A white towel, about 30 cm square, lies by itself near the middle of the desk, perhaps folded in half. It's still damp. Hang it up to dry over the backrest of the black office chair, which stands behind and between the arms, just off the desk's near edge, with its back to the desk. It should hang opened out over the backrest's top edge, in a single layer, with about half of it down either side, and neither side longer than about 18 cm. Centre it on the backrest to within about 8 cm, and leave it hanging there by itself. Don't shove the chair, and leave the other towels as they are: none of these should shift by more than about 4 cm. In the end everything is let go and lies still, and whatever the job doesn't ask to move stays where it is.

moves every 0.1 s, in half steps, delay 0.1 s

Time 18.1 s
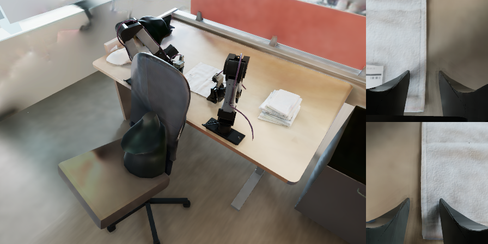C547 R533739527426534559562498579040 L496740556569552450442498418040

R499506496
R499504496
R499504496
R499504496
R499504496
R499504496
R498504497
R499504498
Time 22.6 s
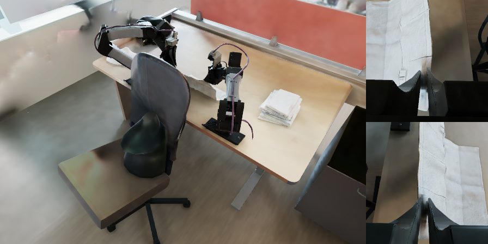C547 R523688507429534562565497576009 L488690540564551443433500425009

R461356434499510506492 L475348452470494530492
R456362430483512517492 L467356445453494544492
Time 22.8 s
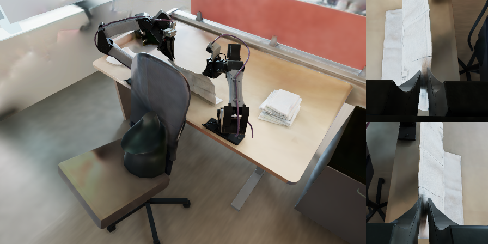C547 R518675502429534561564495577009 L485677536561552440434492425009

R458364432467514529492 L461356437442496550492
R454364437451516541492 L451348434439496549492
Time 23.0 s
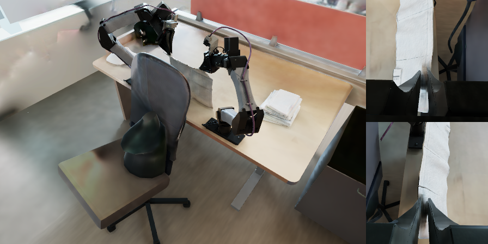C547 R515663495428533561564500576009 L482667531553552433436472428009

R449364441441514548492 L446346433441494548492
R445360439441512551492 L441342434439494549492
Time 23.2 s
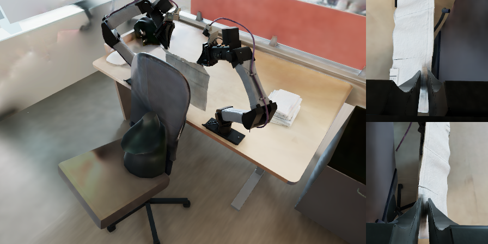C547 R510652491425534557565516575009 L478656526548548427442455432009

R447358437442512550492 L440346432434496556492
R448362436445510547492 L438350429439500552492
